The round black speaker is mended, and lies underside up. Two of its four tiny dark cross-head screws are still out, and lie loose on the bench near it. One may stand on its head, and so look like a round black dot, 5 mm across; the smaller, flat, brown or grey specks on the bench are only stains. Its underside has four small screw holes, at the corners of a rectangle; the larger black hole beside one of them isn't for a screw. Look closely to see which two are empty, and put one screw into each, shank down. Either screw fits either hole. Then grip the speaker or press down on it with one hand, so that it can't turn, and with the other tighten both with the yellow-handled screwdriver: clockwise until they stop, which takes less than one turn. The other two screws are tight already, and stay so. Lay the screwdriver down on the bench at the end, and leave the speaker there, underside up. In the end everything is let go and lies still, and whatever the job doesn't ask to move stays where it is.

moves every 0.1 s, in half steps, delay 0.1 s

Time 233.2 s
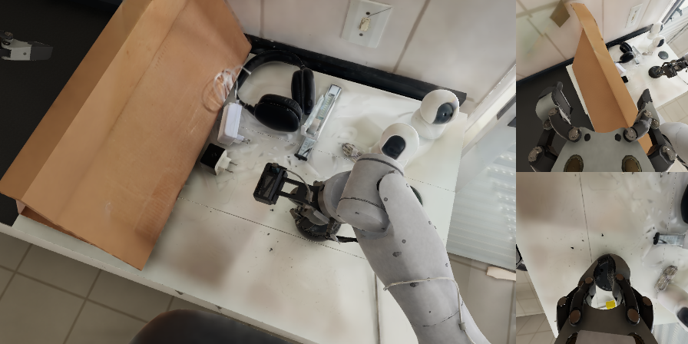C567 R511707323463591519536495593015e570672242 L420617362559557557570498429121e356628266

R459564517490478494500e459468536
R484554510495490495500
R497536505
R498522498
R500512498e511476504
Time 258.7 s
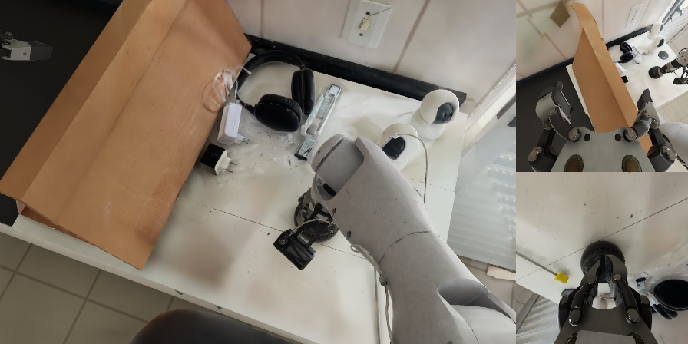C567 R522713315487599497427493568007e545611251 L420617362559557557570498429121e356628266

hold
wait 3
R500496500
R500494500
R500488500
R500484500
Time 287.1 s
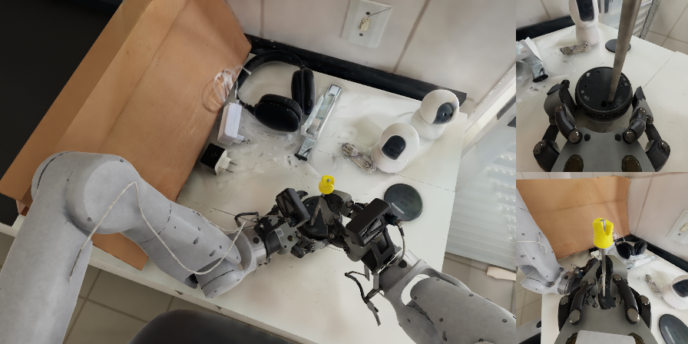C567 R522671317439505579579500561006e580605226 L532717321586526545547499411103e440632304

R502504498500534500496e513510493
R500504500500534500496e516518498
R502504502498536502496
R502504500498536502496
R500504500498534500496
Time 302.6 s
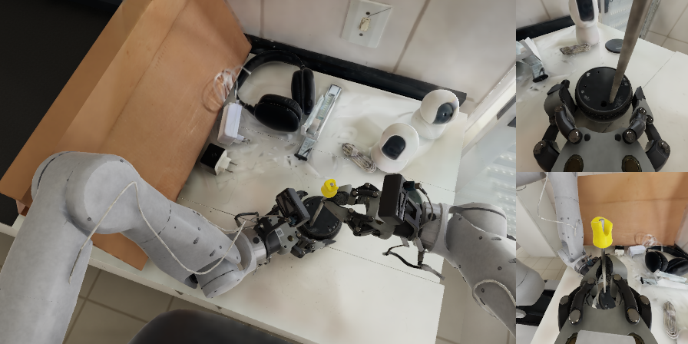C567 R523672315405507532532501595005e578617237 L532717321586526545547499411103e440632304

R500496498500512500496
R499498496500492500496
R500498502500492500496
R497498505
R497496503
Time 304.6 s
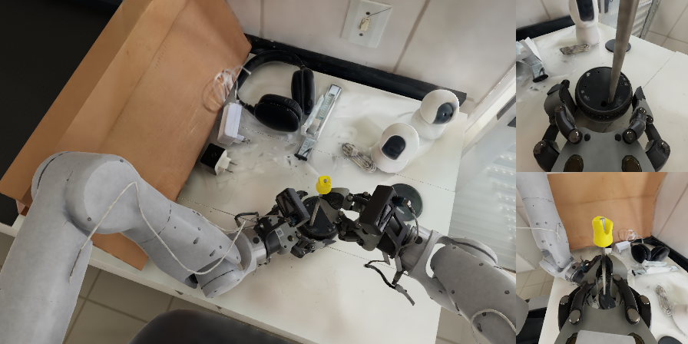C567 R522673316419508558559501581005e578608231 L532717321586526545547499411103e440632304

R505504497498538498496
R505504495498538498496
R503504495498522498496
R501504496
R502502498500488498496
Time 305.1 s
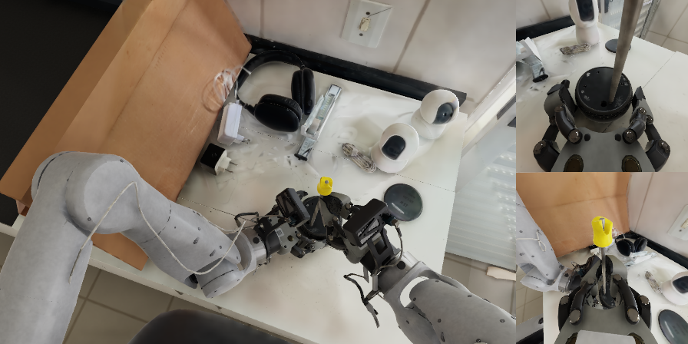C567 R522673316438509578578501563005e578603226 L532717321586526545547499411103e440632304

R502502498500476498496
R506502501500476500496
R504502501500478500496
R505496503500488500496
R505492503
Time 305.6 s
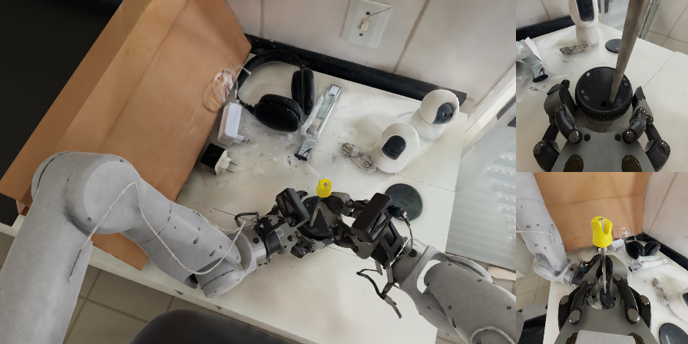C567 R522673315424509565565501576005e578605228 L532717321586526545547499411103e440632304

R502482502
R502474502
R502478502
R505486503e491490498
R505492503e492492502
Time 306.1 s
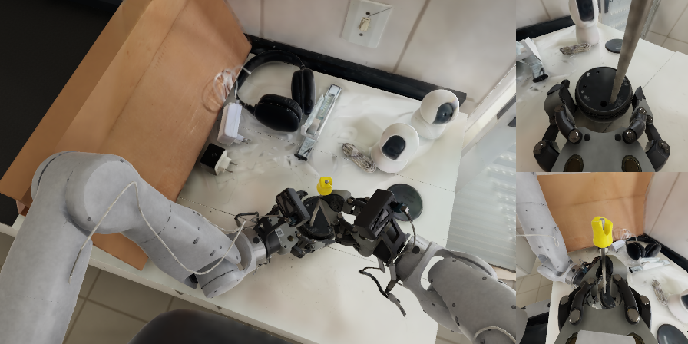C567 R522670315424510564564501577005e577603227 L532717321586526545547499411103e440632304

R503494503
R505492503
R505492503
R505492503
R502496502
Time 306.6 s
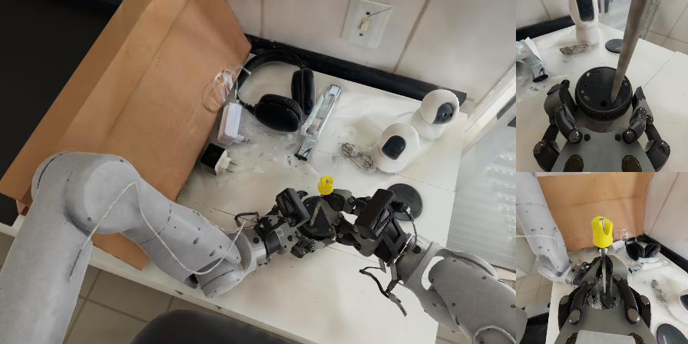C567 R522670315424510564564501577005e577603227 L532717321586526545547499411103e440632304

hold
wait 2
R500506502500506500496
R500514502500512500496
R498516498498508500496
R495514497
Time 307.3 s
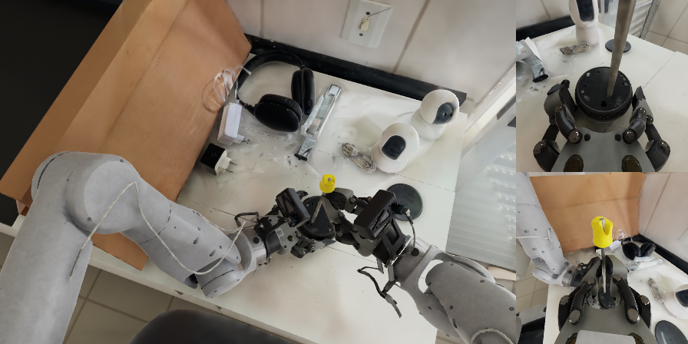C567 R523670316427509568568500573005e577602227 L532717321586526545547499411103e440632304

R498512498498496500496
R497508497498492500496
R502506500500504500496
R502504500500518498496
R499504496498500498496
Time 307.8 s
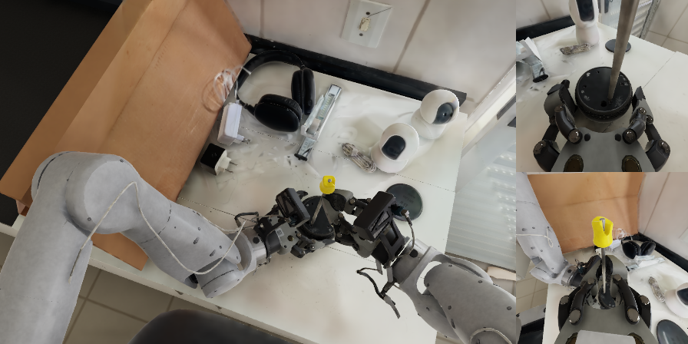C567 R523672316429509570570501571005e577603228 L532717321586526545547499411103e440632304

R495502495500478500496
R503504505502496500496
R501506506500520500496
R495504497498506498496
R497504495498482498496
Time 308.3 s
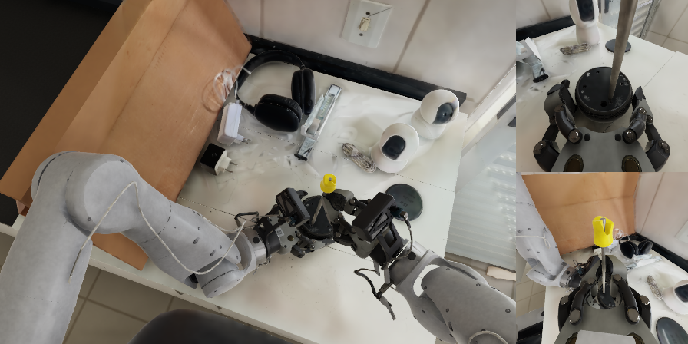C567 R523672316430509571571501570005e577603227 L532717321585526545547499412103e440632304

R504502501500490500496
R505506503500506500496
R499506496
R497506495
R497506497
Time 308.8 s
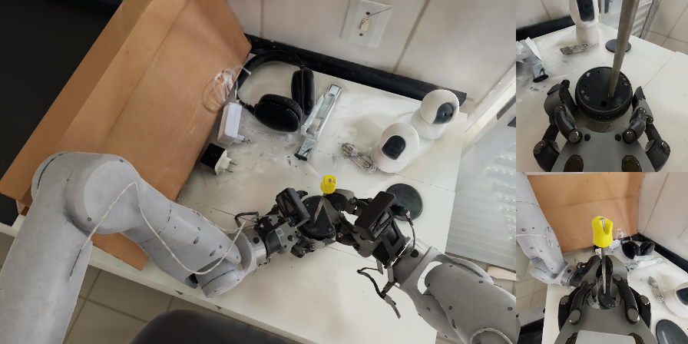C567 R523671317428508569569500572005e577603228 L532717321585526545547499412103e440632304

R497506497
R497506497
R498506498
R500506498
R500506498
R500504498
R500504498
R500504498
R500504498
R500504498
R500504498
R500504498
R498498500
R498494500
R496494499
R493496497
R496496499
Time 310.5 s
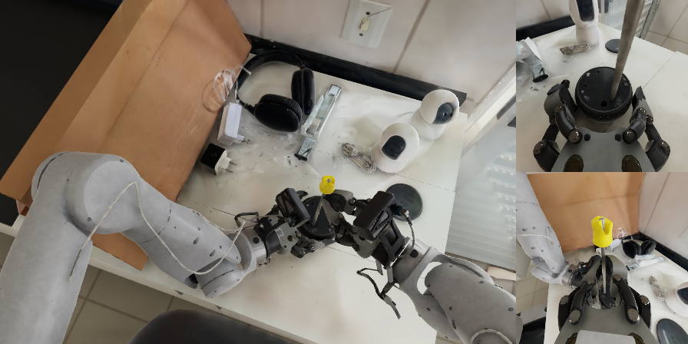C567 R523671316428510568569501573005e577603227 L532717321586526545547499411103e440632304

R498496498
R498496498
R498494500
R500494502
R500494502
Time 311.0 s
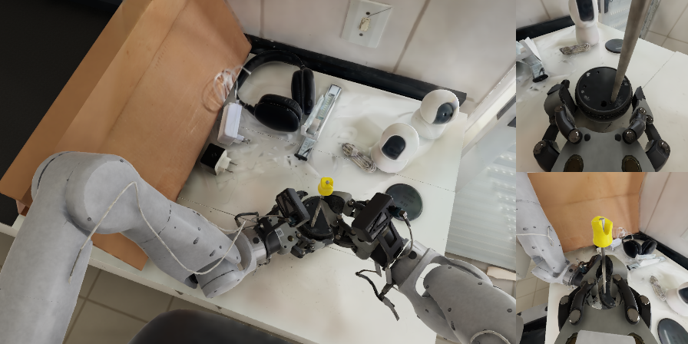C567 R522672316428510568569501573005e577603227 L532717321586526545546499411103e440632304

R500494502
R500494502
R500496502
R500496502
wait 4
R498500500
R498502500
R498502500500506500496
R500504500500510500496
R495504497498494500496
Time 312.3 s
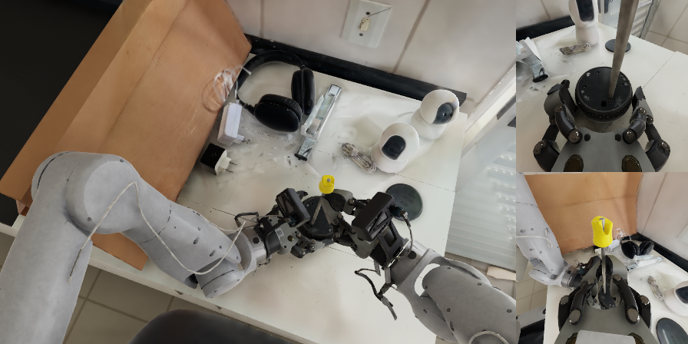C567 R523671316430509571571500570005e577603227 L532717321586526545546499411103e440632304

R495502497498480500496
R501504504500494500496
R503506503500508500496
R497504497
hold
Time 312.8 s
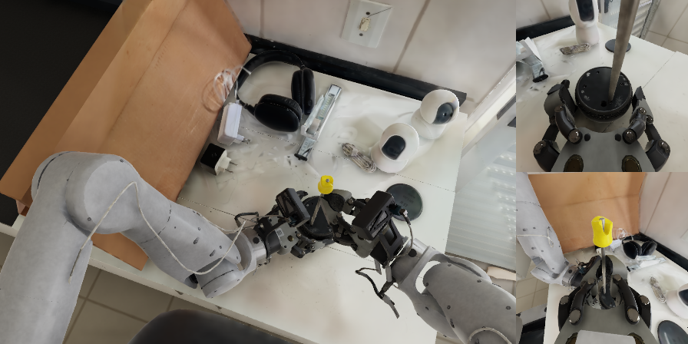C567 R522672316427509568568501573005e577603228 L532717321586526545546499411103e440632304

hold
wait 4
R500502500500506500496
R502502502500510498496
R500500498500496500496
R498498498500482500496
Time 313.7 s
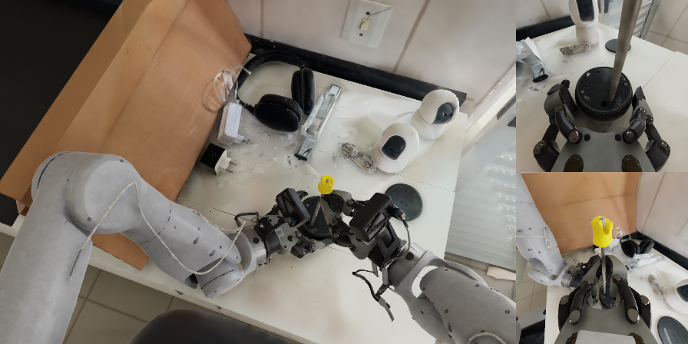C567 R522672316429510570570501571005e577603227 L532717321586526545546499411103e440632304

R505502503500498500496
R505504505502518500496
R499504496500506500496
R497502495498492500496
R502502502
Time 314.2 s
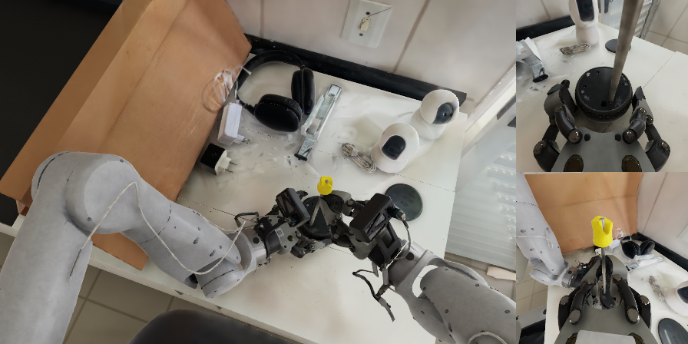C567 R522671316429509570570501572005e577603227 L532717321586526545547499411103e440632304

R502504502
R502504500
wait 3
R500504500
R500502498500504500496
R500502498500508500496
R497500497500496500496
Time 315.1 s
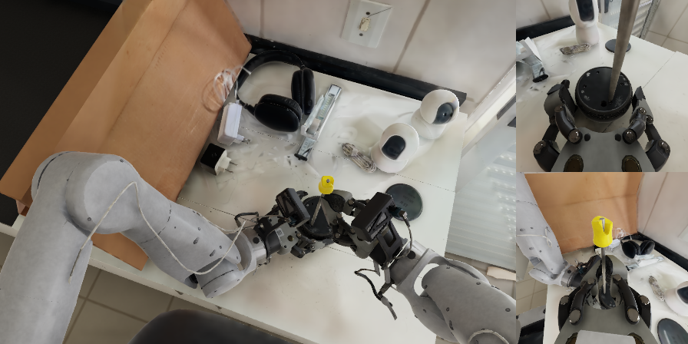C567 R522672316429509570570501571005e577603228 L532717321586526545547499411103e440632304

R499500496500482498496
R502502502500494498496
R503504503500510500496
R498502498500506500496
R497500497
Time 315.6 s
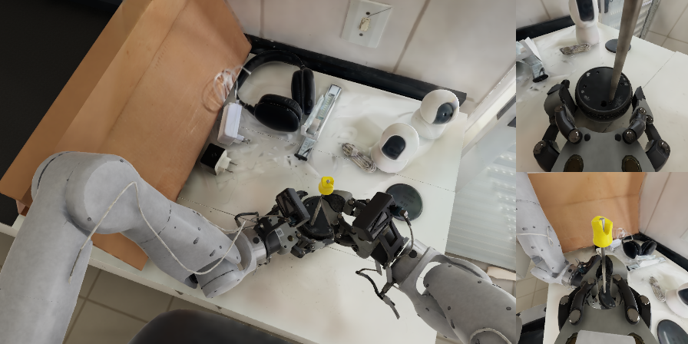C567 R522672316427509568568501573005e577603228 L532717321586526545547499411103e440632304

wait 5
R500502500
R502502500
R502502502500506500496
R502504502500512500496
R498504498498496500496
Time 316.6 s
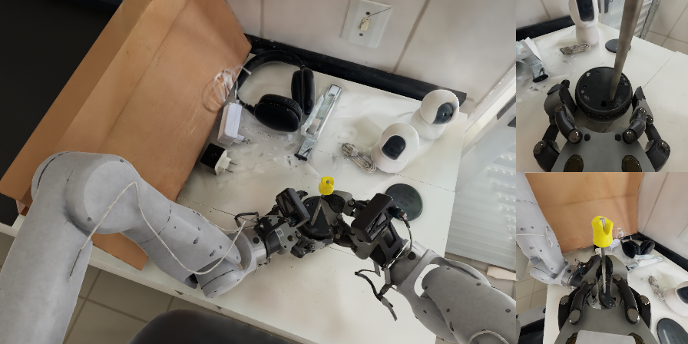C567 R523672316430509570571500571005e577603227 L532717321586526545547499411103e440632304

R495504497498480500496
R503504503500492500496
R503504503500508500496
R498504498500506500496
R495504497
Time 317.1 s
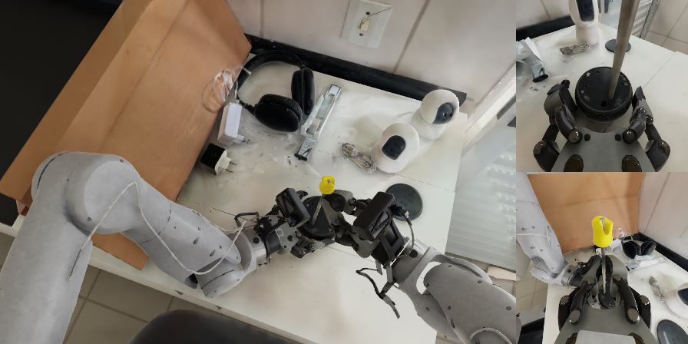C567 R523672316428509569569501573005e577604228 L532717321586526545547499411103e440632304

R498504498
R498504498
R498504498
R498502498
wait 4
R498502498
R497502497
R497502497
R497502497
R497502497
R497502497
R497502497
R497502497
R497502497
R497502497
R499502496
hold
hold
hold
R500502498498496498496
R500502498498492498496
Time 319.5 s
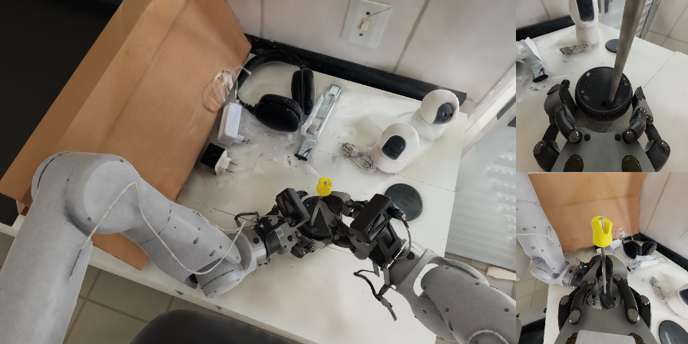C567 R522672315427509568568501573006e577604228 L532717321586526545547499411103e440632304

R503498503502504500496
R505498505502514502496
R500498500500506502496
R500498498500494500496
R500498498500494500496
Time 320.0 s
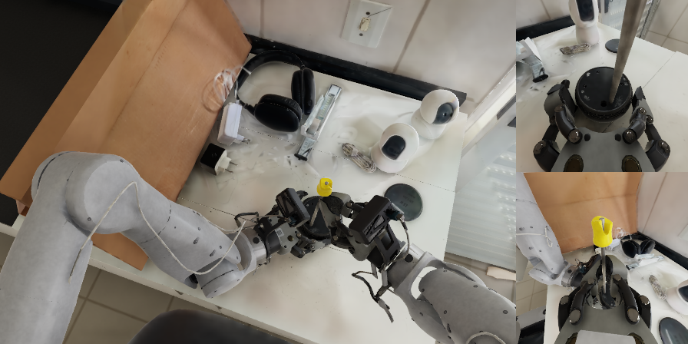C567 R522673316429509570570500571005e577603228 L532717321586526545547499411103e440632304

hold
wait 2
R502500502
R502502502
R503502503500512500496
R503502503500524498496
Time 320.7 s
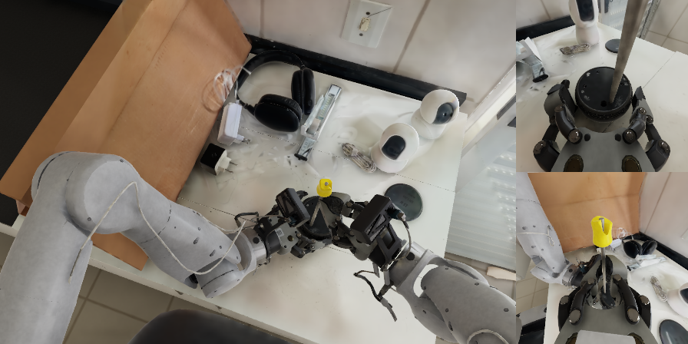C567 R522673316428509568569501573005e577604228 L532717321586526545547499411103e440632304

R500502500500532498496
R500502500498536498496
R500502498498536498496
R500502498500536498496
R500502500500538500496
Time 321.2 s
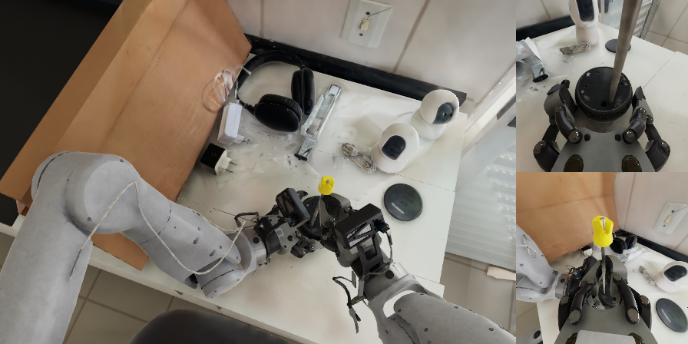C567 R523673316453509588588500547005e576602227 L532717321586526545547499411103e440632304

R500502500498538500496
R498504500498536500496
R498502500500536500496
R496502499500520500496
R494504499
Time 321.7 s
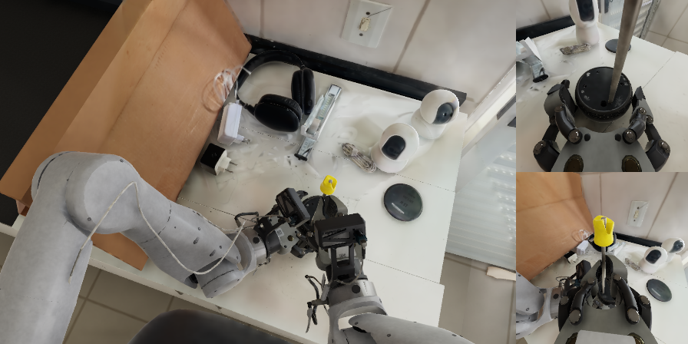C567 R524673317483509598599500517006e576605231 L532717321586526545547499411103e440632304

hold
hold
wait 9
R502502500498494500496
R502502500498486500496
R504500499498484500496
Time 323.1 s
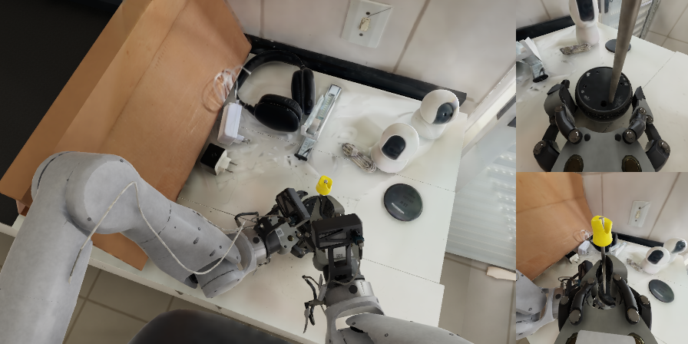C567 R522673317481509598598501519005e576606231 L532717321586526545547499411103e440632304

R504500499500486498496
R506496501500494498496
R506490501
R512482508500496502496
R520474514503492503496
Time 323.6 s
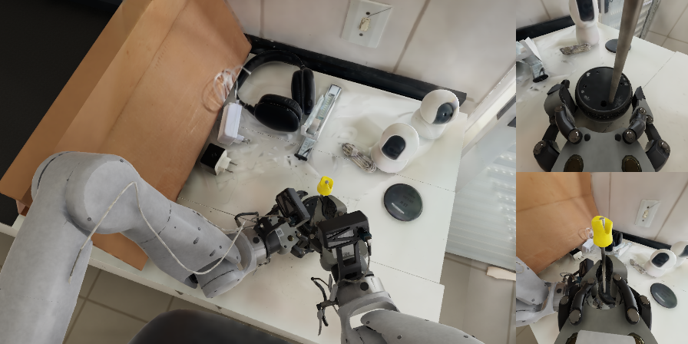C567 R523673316473511596596501528005e576603228 L532717321586526545547499411103e440632304

R534474531504488501496
R543474546506484501496
R548478551508488498496
R549480546508492498495
R528494526504492499496
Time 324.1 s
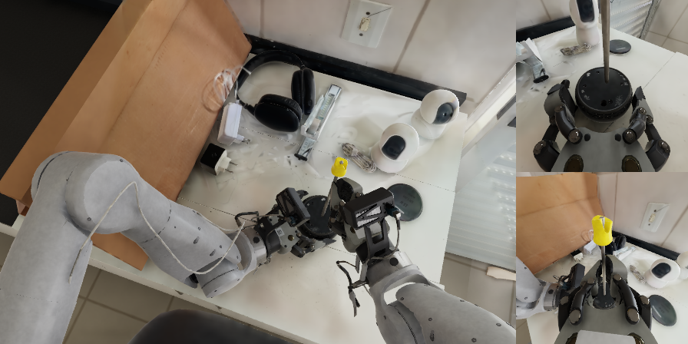C567 R529670324460510591592503540005e577602225 L532716321586526545547500411102e440632304

R520498516
R510498510502498500496
R508496508
R505494505
R503494503
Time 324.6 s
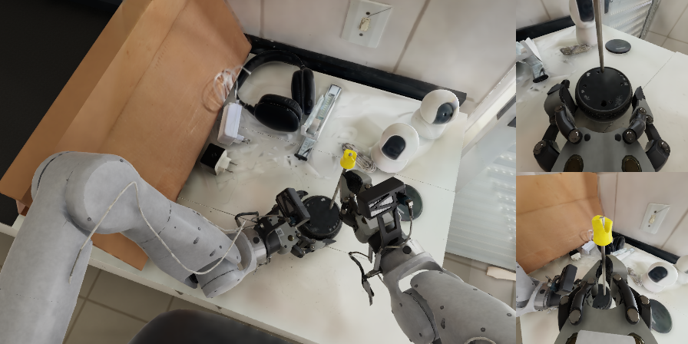C567 R533671327457510590590502543005e578603226 L532717321586526545547499411102e440632304

R500492502
R500492502
R500492502
R500492502
R500492502
R500494502
R500496502
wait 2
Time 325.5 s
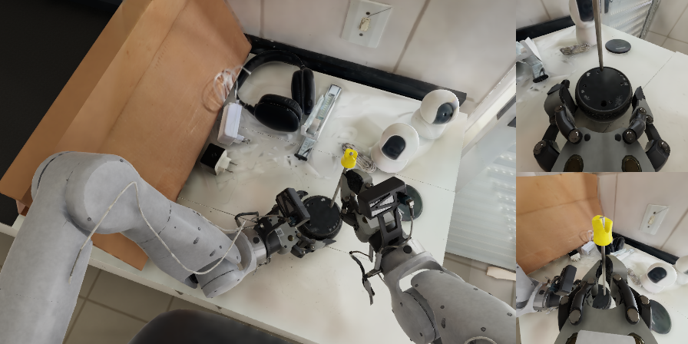C567 R533671327457509590590502543005e578603226 L532717321586526545547499411102e440632304

hold
R500500500504498501496
R500504498509498502496
R502512498
R500512498
R502506502
R502504502
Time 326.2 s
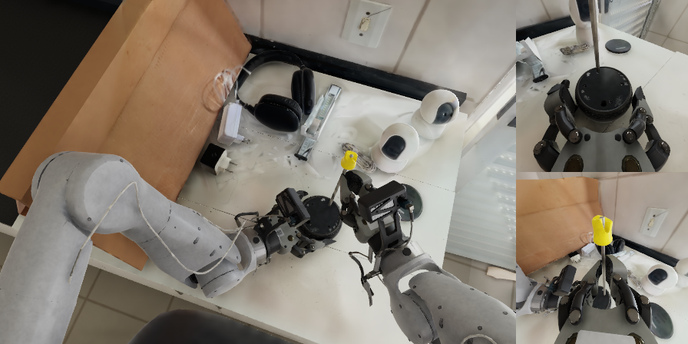C567 R533671327456505590590501544005e579605227 L532717321586526545547499411102e440632304

R502504502
R500504502
R500504502
R500502500
R500502500
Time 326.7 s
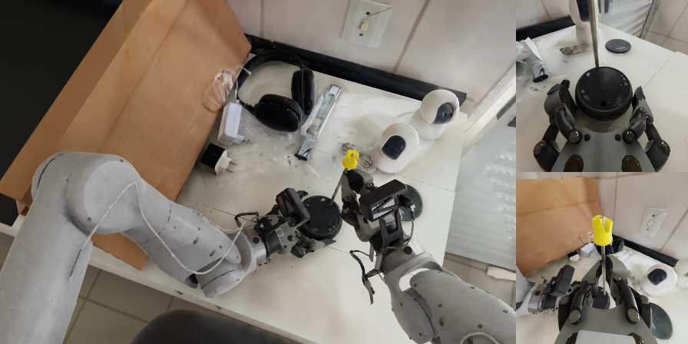C567 R533672327456505590590501544005e579606228 L532717321586526545547499411102e440632304

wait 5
R500498500
R500496500
R500498498
hold
R500500498
R500500498
R497500497
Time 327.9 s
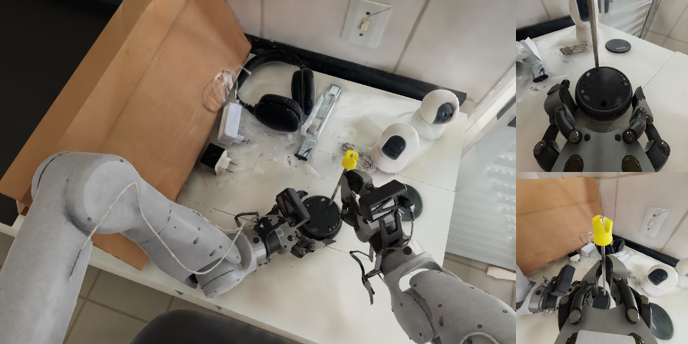C567 R533672327456505590590501544005e579606228 L532717321586526545547499411102e440632304

R497502497
hold
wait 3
R500500498500498500496
R500500500500494500496
R502502502500502500496
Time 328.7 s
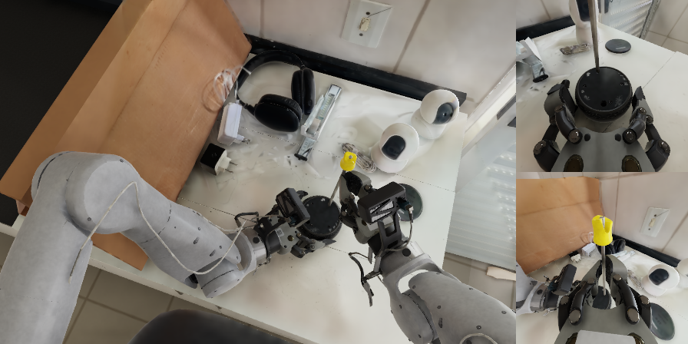C567 R532672327455505589589501545005e579606228 L532717321586526545547499411102e440632304

R505502503500512500496
R498502498498504500496
R495502497498496500496
hold
hold
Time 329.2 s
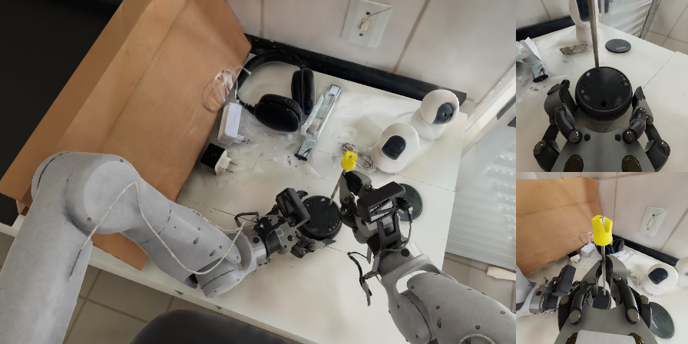C567 R533672327457505590590501543005e579606228 L532717321586526545547499411102e440632304

hold
hold
hold
hold
hold
R502502502
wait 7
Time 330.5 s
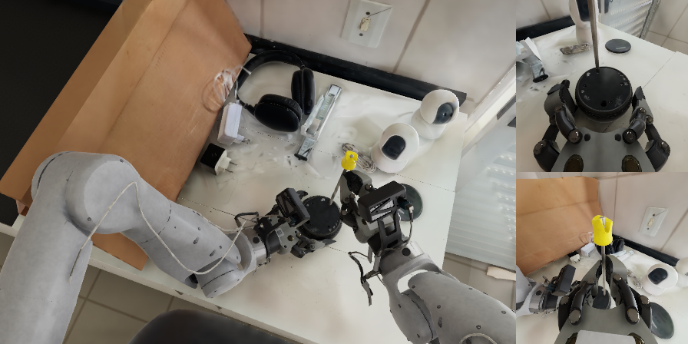C567 R533672327457506590590501543005e579606228 L532717321586526545547499411102e440632304

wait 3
R500498500
R500500500
R500502502502514500496
R502500502500528500496
R496502499498532500496
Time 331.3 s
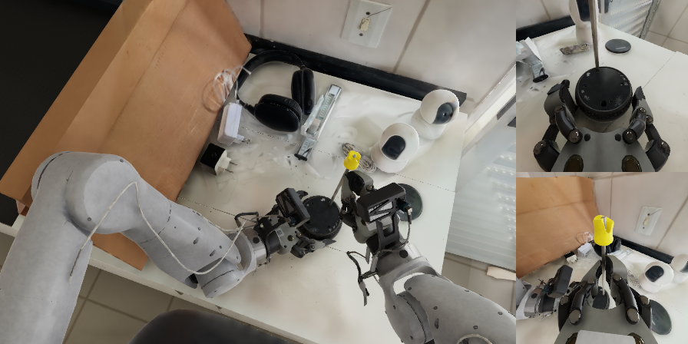C567 R534673327464505593593501536006e579607229 L532717321586526545547499411102e440632304

R493500497500532500495
R491502498500532500495
R493502497500534502495
R493502497500534502495
R492502500500532500495
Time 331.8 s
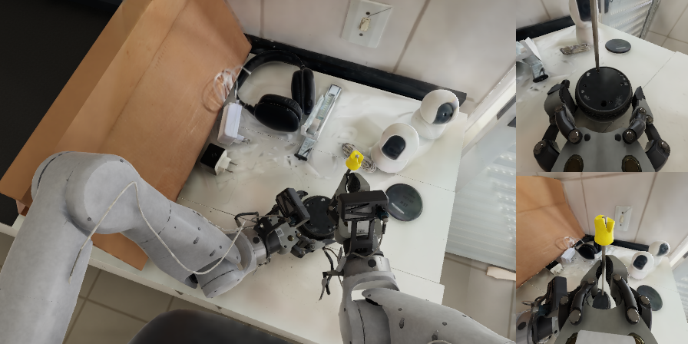C567 R535673327496505600600501504006e577610233 L532717321586526545547499411102e440632304

R490502500498532500495
R492500500498532502495
R492500500500532502495e460522544
R492502502500532502495e441508548
R488500503500532498495
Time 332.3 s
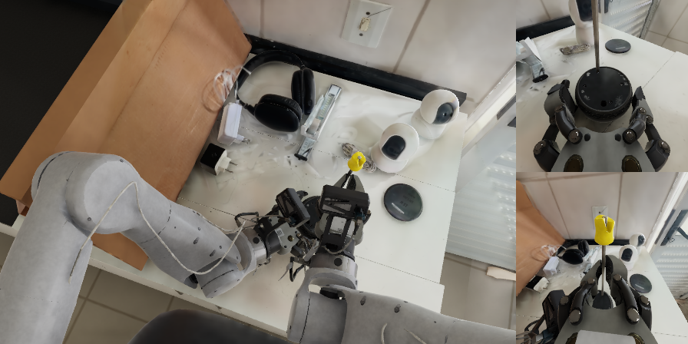C567 R536673327528505596596501472006e570616242 L532717321586526545546499411102e440632304

R488500503500532498495
R488498501500530490496e303428517
R488498501500530492496e356474505
R492500500499532494496
R492500502499532496496
